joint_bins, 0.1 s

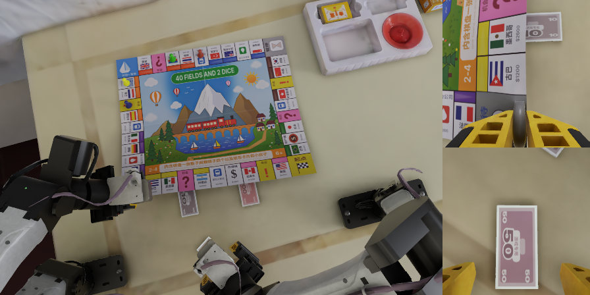R joints 107 113 71 -39 31 72, -37 37 36, 44 28 -86, 55 -83 1, 66. L joints -29 69 37 -48 27 64, 149 187 81, -5 -47 -88, -100 9 1, 9. Camera 41 -1 813, 22 -3 -98, -24 -97 -3

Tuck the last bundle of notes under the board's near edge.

128 128 128 128 128 128 182 128 128 128 128 128 128 11
